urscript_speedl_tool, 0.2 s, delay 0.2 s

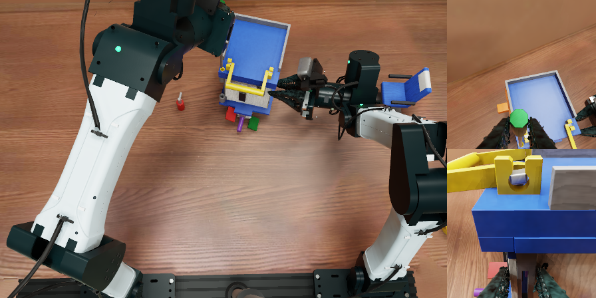R 118 756 403, -96 17 23, 24 -1 97, 17. L -7 505 412, 39 57 72, 88 0 -48, 11. Camera 899, 0 95 33, 100 0 0

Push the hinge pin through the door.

speedl(in_tool([0.000, 0.000, 0.000, 0.00, 0.00, 0.00]), a=5) # right
rq_move(220) # right
speedl(in_tool([-0.005, 0.001, 0.003, 0.00, -0.01, 0.00]), a=5) # left
rq_move(255) # left
